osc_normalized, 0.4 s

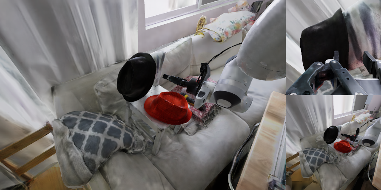R 581 86 431, 99 12 2, 11 -77 -63, 42. Camera 262 567 847, 53 -51 -68, -73 -68 -6

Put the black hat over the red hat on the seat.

[0.009, 0.006, -0.008, -0.008, 0.000, 0.014, 0.00]
